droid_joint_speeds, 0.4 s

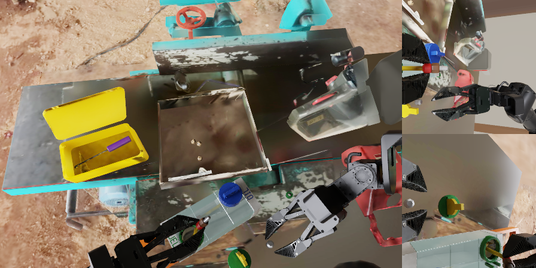R joints 79 -80 -45 -145 -26 17 41, 190 -157 65, -5 66 -75, 100 5 -2, 29. L joints -47 65 -88 -118 45 -16 -25, 289 -23 126, 3 -98 -18, -100 -3 0, 15. Camera 173 34 757, 42 -23 -88, -48 -88 0

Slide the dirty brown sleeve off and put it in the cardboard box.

[-0.16, 0.13, 0.05, 0.47, -0.61, -1.00, 0.38, 0.68, 0.00, 0.00, 0.00, 0.00, 0.00, 0.00, 0.00, 1.00]
